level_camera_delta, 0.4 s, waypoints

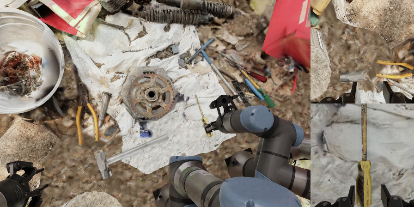R 402 839 15, 2 100 -5, 94 -1 34, 41. L -194 651 -136, 25 96 9, -27 -2 96, 42. Camera 899, 19 98 12, 98 -19 0

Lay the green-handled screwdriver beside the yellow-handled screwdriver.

R523459511506497503499 L499500500499499501501
